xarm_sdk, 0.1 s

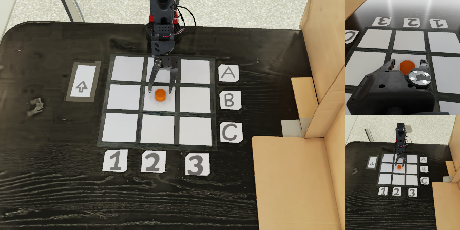R 220 29 36, 86 14 -49, 16 -99 -1, 45. Camera 767 82 803, -52 -2 -85, -10 99 3
arm.set_servo_cartesian([219.8, 28.7, 36.4, -179.0, -60.7, 8.1])
arm.set_gripper_position(335)

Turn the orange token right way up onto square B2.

arm.set_servo_cartesian([216.1, 27.1, 63.0, -179.1, -53.7, 8.3])
arm.set_gripper_position(337)
